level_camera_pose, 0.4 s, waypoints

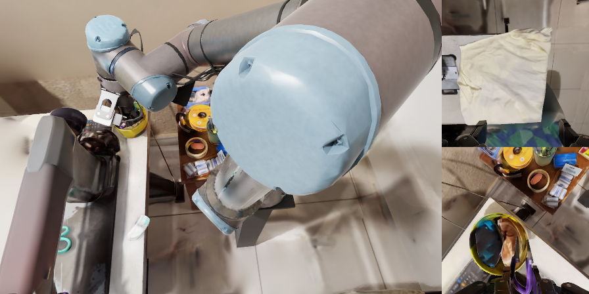R -272 651 456, -20 98 5, 69 18 -70, 28. L -200 351 -346, -46 89 -6, 8 -3 -100, 87. Camera 765, -1 87 49, 100 1 0
R432663364480598505569518430028 L450588164454589494508497400087

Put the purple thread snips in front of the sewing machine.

R434661361480598505569518430000
